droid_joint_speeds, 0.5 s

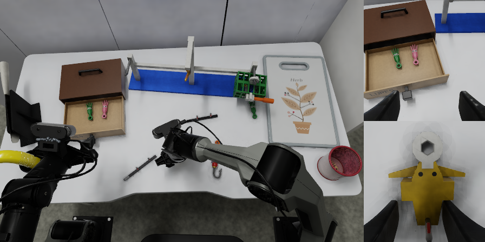R joints 57 122 -80 -10 46 37, 235 47 23, 15 9 -98, 44 -90 -2, 43. L joints 0 41 -32 -2 38 9, 224 291 220, 74 -8 -67, -11 -99 -1, 60. Camera 3 -5 844, 40 4 -92, 0 -100 -4

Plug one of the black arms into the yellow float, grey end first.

[0.00, -0.02, -0.02, 0.01, 0.04, -0.01, 1.00, 0.00, 0.00, 0.00, 0.00, 0.00, 0.00, 0.40]
